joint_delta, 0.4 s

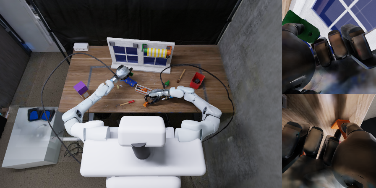R joints -19 -51 -68 -78 -9 43 19, 395 -34 28, -46 45 -77, -73 -68 4, 4, tips -16 -154 238, -18 -166 238, -5 -142 145, 20 -138 143, 37 -147 131. L joints 28 55 55 -93 57 2 23, 636 115 132, 59 -29 -76, 69 -31 65, 4, tips -37 159 225, -38 173 223, -20 155 132, 0 156 130, 15 166 116. Camera -180 -10 1308, 46 2 -89, 2 -100 -2

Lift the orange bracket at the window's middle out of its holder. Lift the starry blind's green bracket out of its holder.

R496502497501501506498504t499503502i500498501r500500500 L502499500500499503499496t500500500i500500500
